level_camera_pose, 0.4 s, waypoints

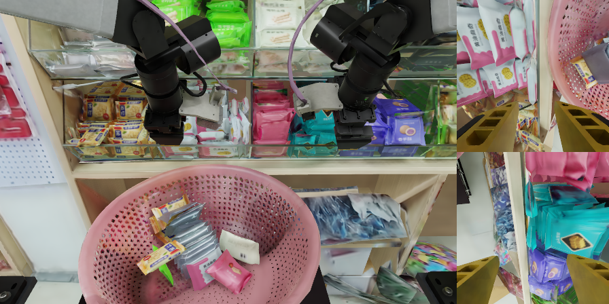R 214 281 527, 2 85 52, -1 -52 85, 78. L -112 290 529, -2 87 49, -2 49 -87, 42. Camera 416, -1 55 84, 100 1 0
R553570382502585552499448585078 L472573382498587549498549413042

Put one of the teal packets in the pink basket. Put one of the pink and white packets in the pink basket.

R553574384501584554500446584029 L472576385498585552499552415029
